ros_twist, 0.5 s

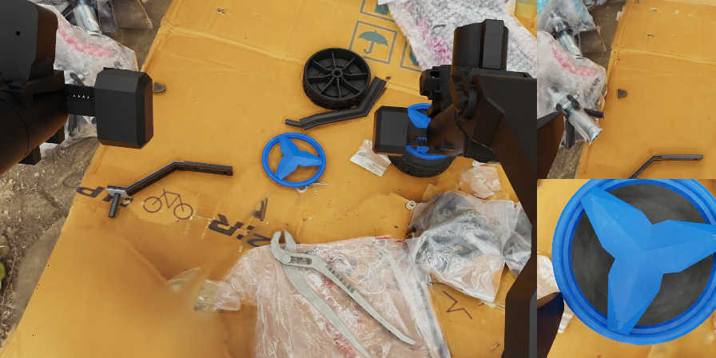R 462 -198 63, 35 1 -94, 3 -100 1, 83. L 349 211 300, 79 1 -61, 0 -100 -1, 86. Camera 80 -8 700, 42 5 -91, 13 -99 0

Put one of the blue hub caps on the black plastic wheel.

right_twist: {linear: {x: -0.001, y: 0.001, z: -0.006}, angular: {x: 0.01, y: -0.01, z: 0.01}}
right_gripper: {position: 0.078}
left_twist: {linear: {x: 0.000, y: 0.000, z: 0.000}, angular: {x: 0.00, y: 0.00, z: 0.00}}
left_gripper: {position: 0.086}
